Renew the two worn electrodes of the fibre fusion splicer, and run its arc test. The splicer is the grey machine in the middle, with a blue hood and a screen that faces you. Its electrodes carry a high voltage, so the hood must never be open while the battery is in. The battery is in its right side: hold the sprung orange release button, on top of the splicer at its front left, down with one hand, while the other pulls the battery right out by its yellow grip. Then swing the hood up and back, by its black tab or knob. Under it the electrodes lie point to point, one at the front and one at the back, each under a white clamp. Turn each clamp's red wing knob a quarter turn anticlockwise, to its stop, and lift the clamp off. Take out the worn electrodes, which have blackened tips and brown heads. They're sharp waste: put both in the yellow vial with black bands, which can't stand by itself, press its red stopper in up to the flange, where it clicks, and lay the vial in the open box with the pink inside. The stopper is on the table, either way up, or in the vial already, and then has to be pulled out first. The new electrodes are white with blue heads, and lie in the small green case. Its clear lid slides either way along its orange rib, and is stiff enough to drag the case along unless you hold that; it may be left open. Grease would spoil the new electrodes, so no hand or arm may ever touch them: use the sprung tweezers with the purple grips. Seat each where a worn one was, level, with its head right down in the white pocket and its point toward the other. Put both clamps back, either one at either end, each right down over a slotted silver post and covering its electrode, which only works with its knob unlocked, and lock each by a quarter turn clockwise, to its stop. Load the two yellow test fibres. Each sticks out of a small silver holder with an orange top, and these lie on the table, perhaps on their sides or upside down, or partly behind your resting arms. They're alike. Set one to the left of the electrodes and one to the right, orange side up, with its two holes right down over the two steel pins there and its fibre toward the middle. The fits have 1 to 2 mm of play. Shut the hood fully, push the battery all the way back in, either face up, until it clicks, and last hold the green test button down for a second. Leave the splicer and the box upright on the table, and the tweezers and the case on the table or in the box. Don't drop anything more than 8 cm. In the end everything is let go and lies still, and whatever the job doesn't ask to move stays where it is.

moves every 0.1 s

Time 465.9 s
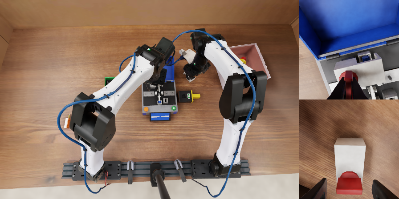C572 R552688342499600499585501553050 L503668326504598517597501477007

L500504498
L500504498
L500503498
L500502499
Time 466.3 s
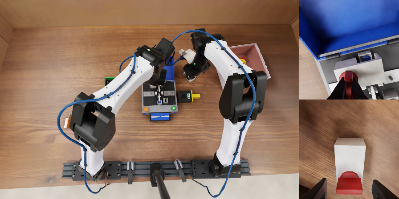C572 R552688342499600498585501553050 L503669326504599517597501477007

hold
hold
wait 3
L501501500
L501503500
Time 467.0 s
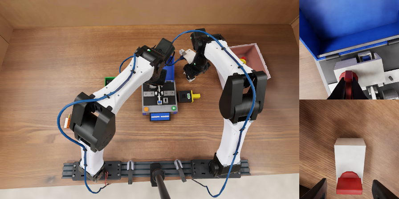C572 R552688342499600498585501553050 L503669326504598517597500477007

L501505499
L500506499
L500505499499496500494
L500502499499491499494
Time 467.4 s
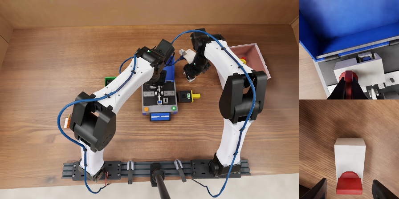C572 R552688342499600498585501553050 L503671326504599517597500478007

L501502499499487499494
L501502500499485500494
L501502499499484500494
L500502500499483500494
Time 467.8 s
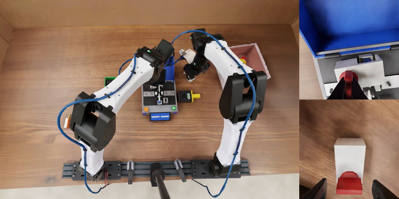C572 R552688342499600498585501553050 L503671325503599517600498491007

L500502501499482501494
L500502501499482501494
L501504503500489502494
L501508503500496502494
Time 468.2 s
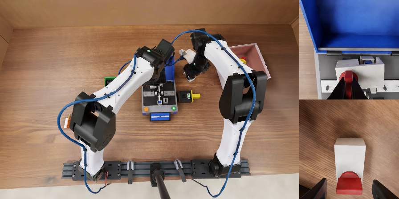C572 R552688342499600498585501553050 L503670325503599516600496504007

L501508502500499503494
L500511501500500503494
L501514501500500503494
L500517500499500504494
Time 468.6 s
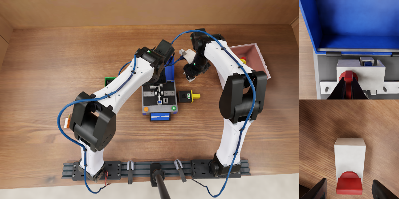C572 R552688342499600498585501553050 L503671325503599517600496505007

L500515500499500504494
L500514501499500504494
L500513500499500504494
L500513501499500504494
L500513500499500504494
L500513501499500504494
L500513501499500504494
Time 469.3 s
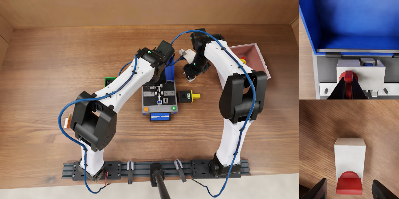C572 R552688342499600498585501553050 L504673325502599516600497504007

L500510500
L500504500
L499502500
L499502500
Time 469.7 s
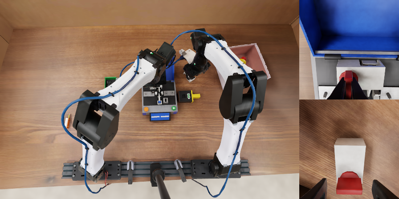C572 R552688342499600498585501553050 L504674325500599516600499504007

L499502500
L499502501
L499502500
L500502500
L500502500
L500500500
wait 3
L500500500500514500494
L500500500500528501494
L500500499500548501494
L502500498500563500494
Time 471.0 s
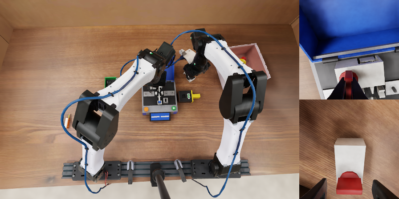C572 R552688342499600499585501553050 L504674326503599516598501478007

L502501497499573500494
L502501497499578500494
L502500497500579499494
L501500498500578499494
